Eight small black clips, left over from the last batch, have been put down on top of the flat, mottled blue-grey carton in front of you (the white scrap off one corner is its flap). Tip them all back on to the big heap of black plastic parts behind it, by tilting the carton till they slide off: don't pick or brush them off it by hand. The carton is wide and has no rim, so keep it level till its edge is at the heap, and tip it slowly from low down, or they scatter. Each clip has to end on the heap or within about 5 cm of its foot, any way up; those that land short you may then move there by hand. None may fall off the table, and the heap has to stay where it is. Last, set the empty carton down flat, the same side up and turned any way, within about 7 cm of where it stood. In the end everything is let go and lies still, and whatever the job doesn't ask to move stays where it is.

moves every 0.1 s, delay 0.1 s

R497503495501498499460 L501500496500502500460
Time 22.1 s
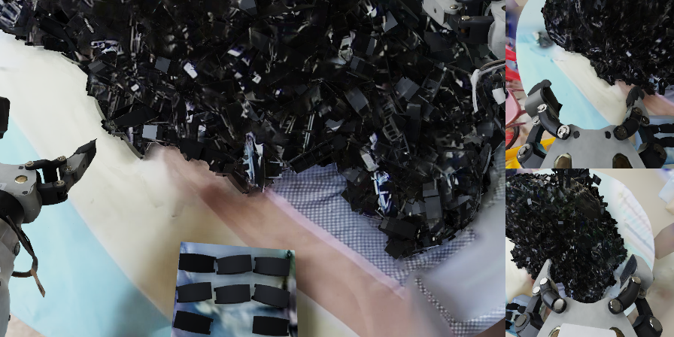C575 R555646337483556581598500521115e588663230 L437675306509557582599498490114e401660183

R494507490502496498460 L502500493501504500460
R490514480503492496460 L503500486502508500460
R487518473504490495460e524504467 L505501481502511501460
R490516478502493497460e525500473 L502502484501508501460
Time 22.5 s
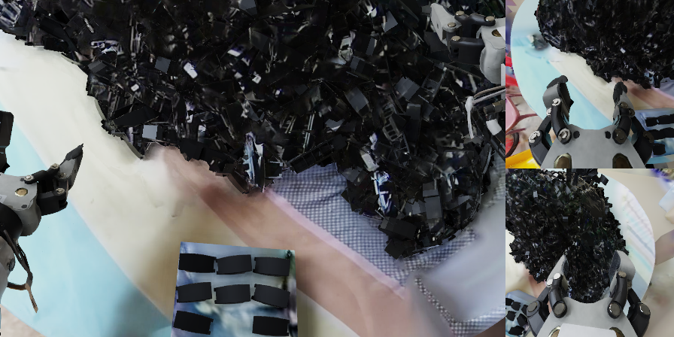C575 R551650329476553582595494531055e592664223 L439675300519555581598499478053e399657178

R490518478502492495474 L503502484501508500475
R486518474504490495489 L504502481502510500491
R486522471503489495500 L504503480502510501500
R487521471503489495500 L504504480502510501500
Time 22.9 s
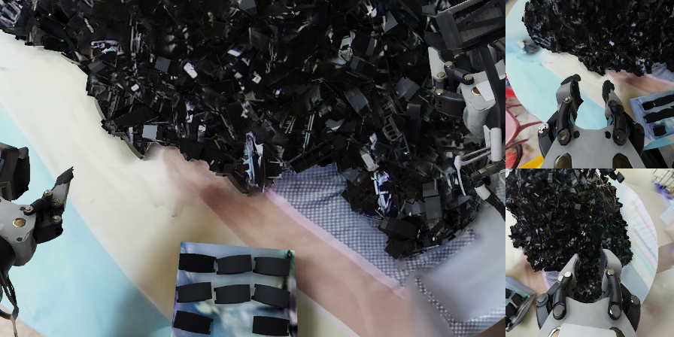C575 R546656321469550581590487542037e599665211 L441675294529553580594500466037e396653171

R487521471504490495500 L505504479502511501500
R486521471503490495500 L505505479501511501500
R486521470503489494500 L505506480501511500500
R487520470504489494500 L506506480502511500500
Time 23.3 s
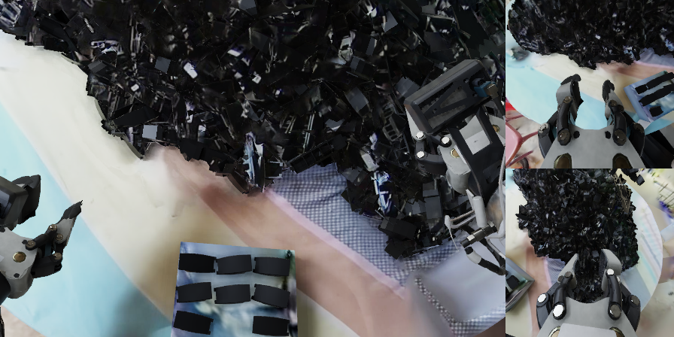C575 R540664308459546579580476555037e605663196 L445677285544550575586502449037e393646163

R487521470503490495500 L505508481502510501500
R486522471503490495500 L505509481502510501500
R486521470504489495500 L505510481501511501500
R486521470503489495500 L505510481501511501500
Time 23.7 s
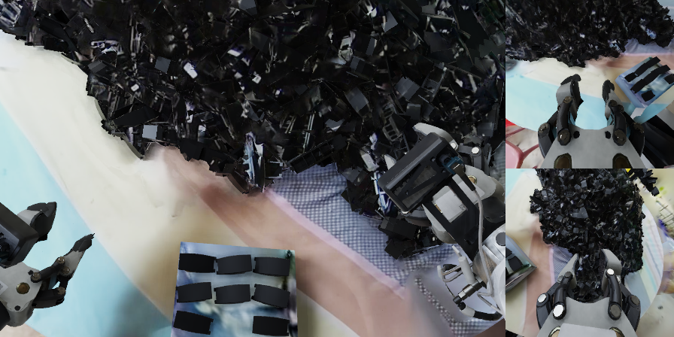C575 R535671297451544575568466565037e610658186 L449679277555548569577504436037e391642159

R486522470503490494500 L505511483502511501500
R485521470503489495500 L506512483502511501500
R484522469502489495500 L506513483501510501500
R486521470503489495500 L507514484501511500500
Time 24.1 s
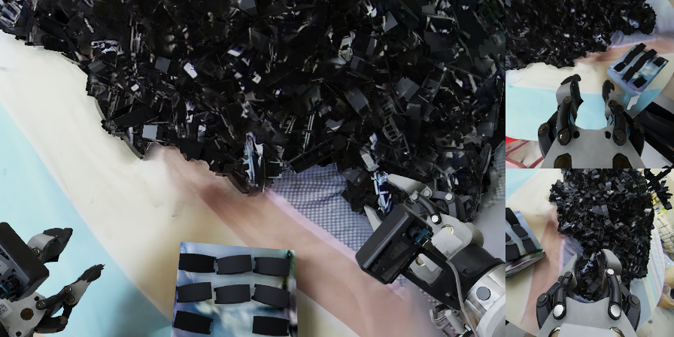C575 R531678287444543571557458571037e614652179 L451683272564546562567507426037e389639158

R484521469503489495500 L508515485501511500500
R486522469503489495500 L507516486501511501500
R486520471503490495500 L508515488502511500500
R489519475502492495500 L506514492502509500500
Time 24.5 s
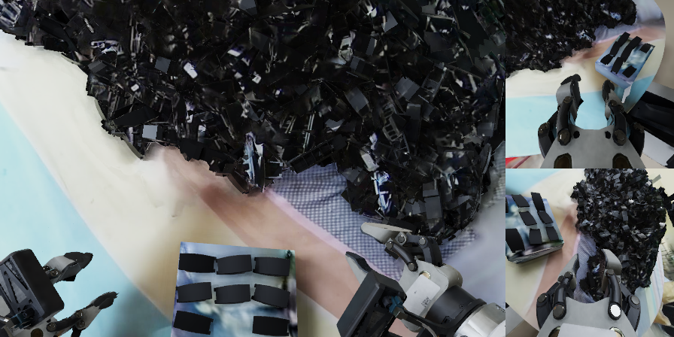C575 R524686274436543564540448575037e617647176 L455689266574544551552510415037e387639160

R490515479501493497500 L505512494501507500500
R493512484501494498500 L504509495501506500500
R494510487501495498500 L503508496501505501500e491494511
R496509489501497498500 L503507497500504501500e490492512
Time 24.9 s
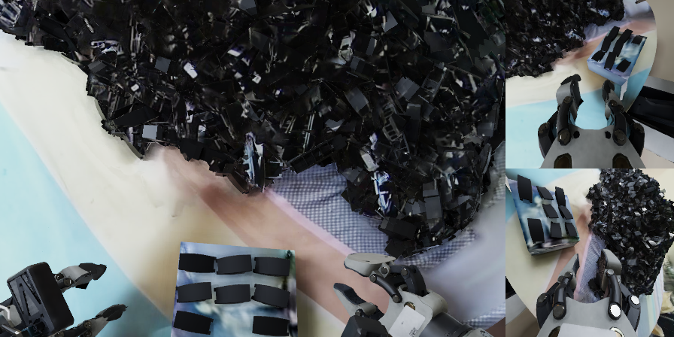C575 R522689268433543560533445577037e619645175 L457692264577544546546511412037e386639163

R496507491501498498500 L502506497500503501500
R496506492500497499500 L502505498501503500500
R497505493500497499500 L501504499
R498506493 L501504499500502500500
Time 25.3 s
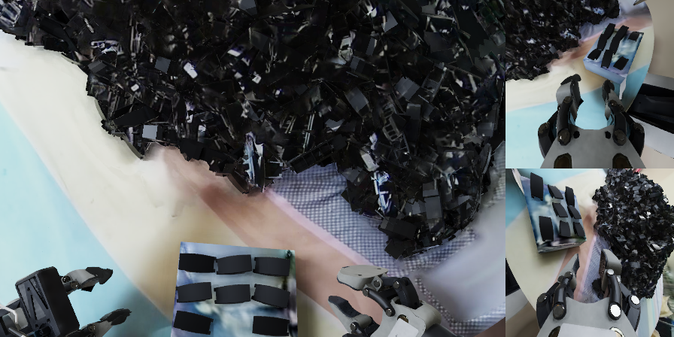C575 R521692265431544558529443577037e619644175 L458694263579544543542512410037e384637166

R497506493501498499500 L502504498500503500500e494495509
R497504494 L501504499e493494510
R499503497 L500503499
R500502498
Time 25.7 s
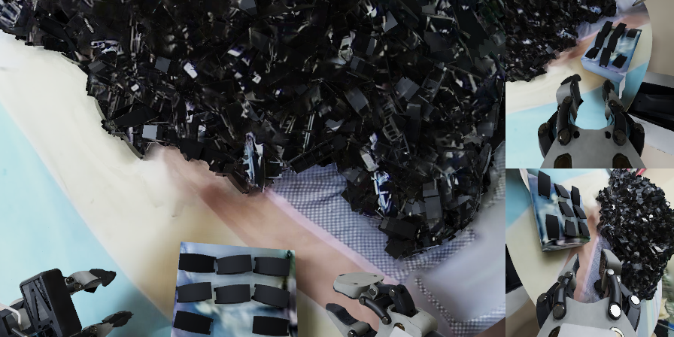C575 R520693264431544557527442577037e620643175 L458696262580544541540512409037e383637168

hold
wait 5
R500504500 L502503502
R500507500 L504507502
R500514501 L507514504
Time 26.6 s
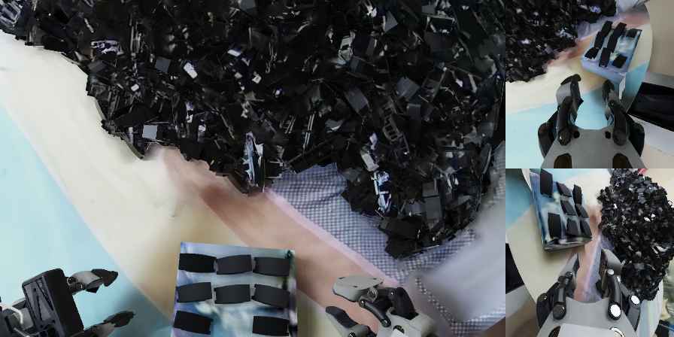C575 R520695263431544557527443577037e619644175 L459697263580544541540512409037e384638169

R500519502500502500500 L510520506500501500500
R498522504500504500500 L514522507500502500500e509517514
R494522505500504500500 L515522507e509517515
R489517507 L517518507
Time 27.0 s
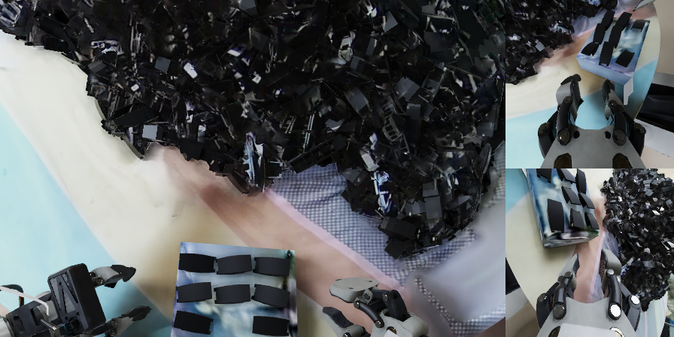C575 R519704264433545560529442576037e615648174 L464706265580544540538512408037e387644172

R486512508 L519514507
R488505508 L516507506
R490501506 L511502505
R492499505 L508500503
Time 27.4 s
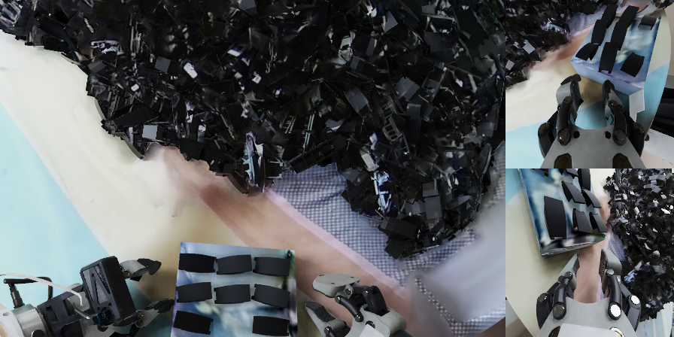C575 R514707266434544560530442576037e611654175 L470709268581544540538512408037e391649175

R492498503 L507500502
R493497501 L506499499e498499504
R492496499 L507497498e497498503
R491495498 L507495496
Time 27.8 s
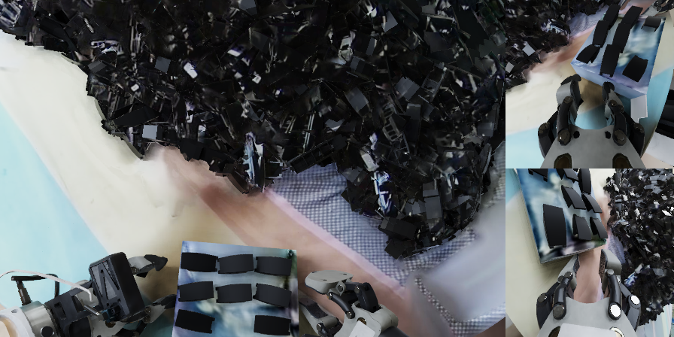C575 R513707266435545561530442576036e609656175 L471709268580545541539513409036e391650176

R491494497 L507494495
R492491497 L507491496
R492487498 L507488496500502498500
R493482498 L508483496500502498500
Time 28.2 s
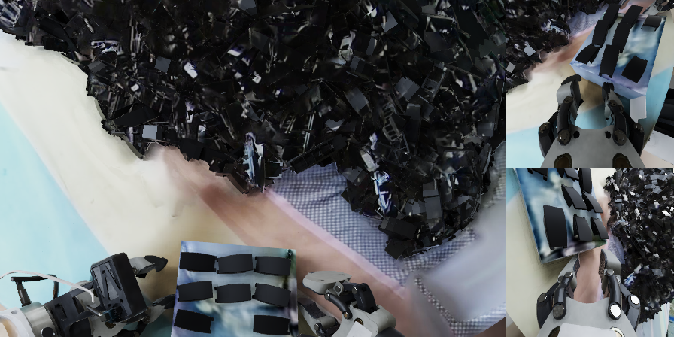C575 R513705266435546561530442576035e609655175 L471707268579546541539514409036e389648176

R493478498 L508479496500502498500
R493477498 L508478495500502497500
R493477498500499503500 L508479495500502497500
R494482497 L508483495500502498500
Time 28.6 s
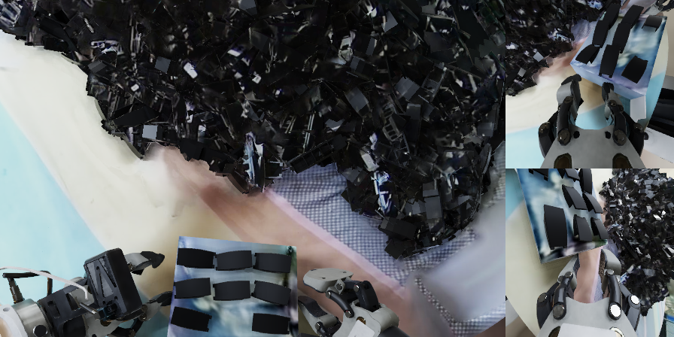C575 R513700267436546561530442576035e610655175 L471702269579546541539513409035e388647176

R494485497 L508487494
R493490497 L508491494499502498500
R493492498 L508494495499502497500
R493493498 L508494495500502497500
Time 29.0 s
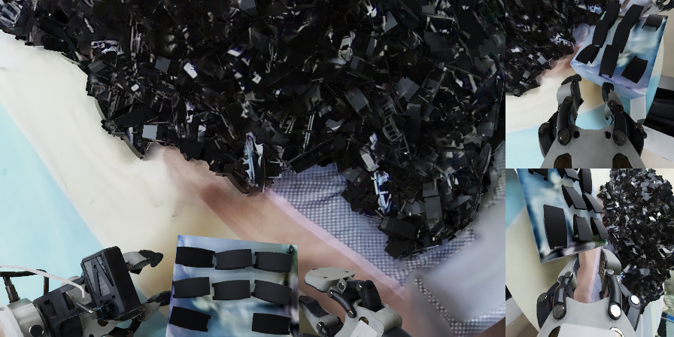C575 R513698266436546561530442576035e611654175 L471700268579546541539513409035e387646175

R493494498 L508495495500502498500
R493494498 L508495495
R493494498 L508495495
R493494498 L508495495500502498500
R493494498 L508494495500502498500
R493486497 L508487495500502497500
R493478496 L508479494500502497500
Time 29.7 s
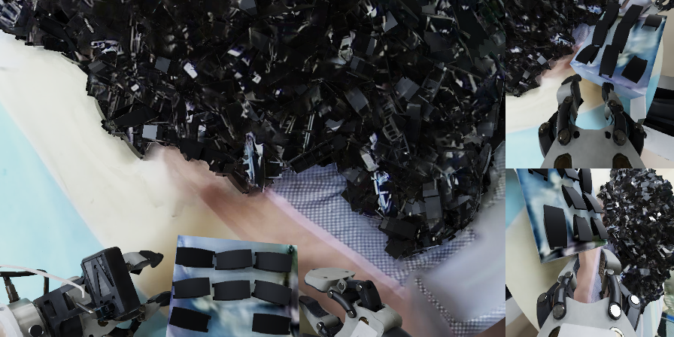C575 R513696266436546561530442576035e610655176 L471698268579546541539513409035e386645176

R488471508 L503473506
R482469520 L497470517
R479474531502499503500 L494478527
R477484532502499503500 L492490530
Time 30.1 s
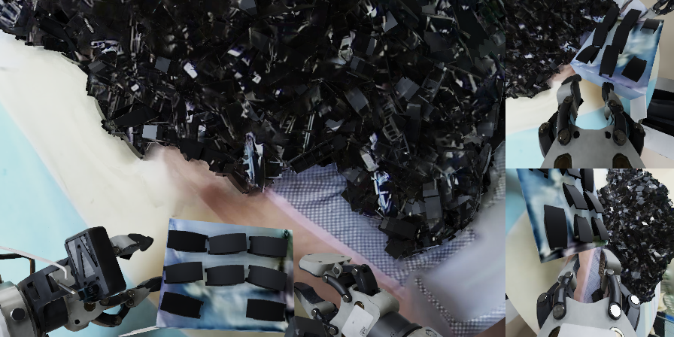C575 R509689273436547561530442576035e607659180 L467690275580545540539513409035e385644180

R477491532501499503500 L493496530
R483492519501499503500 L499496517e497497519
R483492519501499503500 L499496517e496495520
R479494524 L496497522
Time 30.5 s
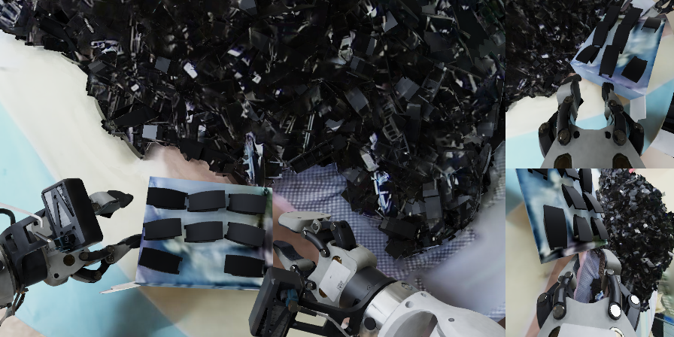C575 R503689285436546562531442576035e598667190 L461690287579546540539513409035e385645189

R477492531 L494495529
R483492519 L500496517
R483492519501500502500 L500496517e499495520
R479495524 L497497523e500493527
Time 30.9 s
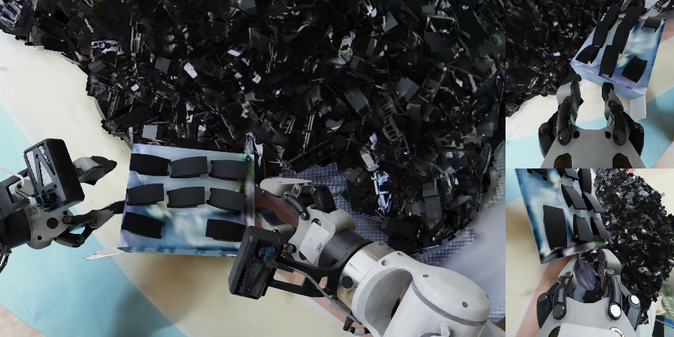C575 R498689295437546563532442575035e591671198 L457690297580545540539513409035e386645197

R475492530501498502500 L494496530
R481493517501498502500 L500496518
R482492517500499503500 L501496517
R480494520499498502500 L499497520498502498500e502492524
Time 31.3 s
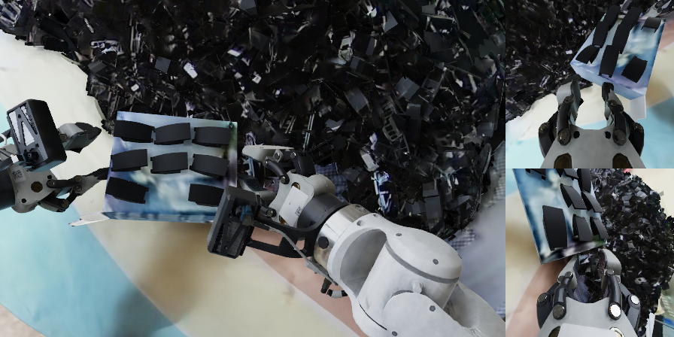C575 R493689305438546563533442575035e584672206 L452690307579545540539512409035e386643206

R480492522499498502500 L499495522e501488527
R482492515500498503500 L501496515
R484492510498498503500 L503496510497502499500
R485492509496498502500 L505496508495502499500
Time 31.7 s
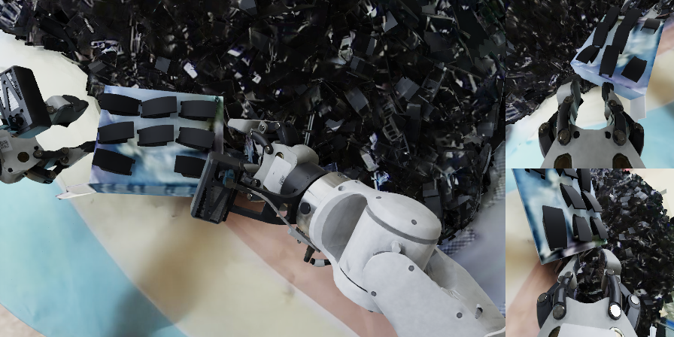C575 R490689311437548562533445576035e579673212 L448690314579547539539510409035e386640213

R486490509497498502500 L506494508496502499500e500488517
R489491505498498503500 L508495504498502498500e497486513
R490490500494498504500 L509495498495503499500
R491490498490498504500 L510494495490502499500
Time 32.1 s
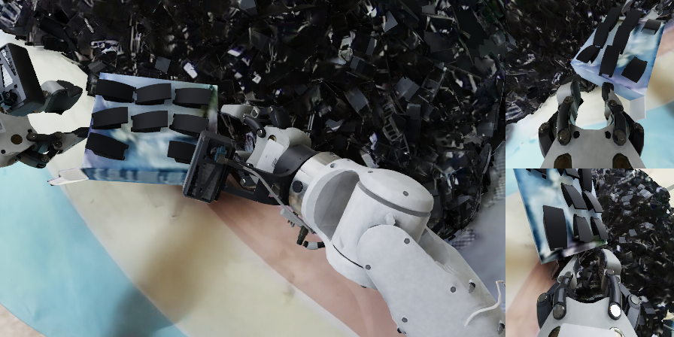C575 R488688314437552558533451581035e575672217 L447689316579550536540504408035e386636218

R491487500490499504500 L510492496489502499500
R492487500490499503500 L511493496489503500500e501485516
R492487500491499503500 L511494497490503500500e501484517
R491487500493498504500 L510494497492503500500
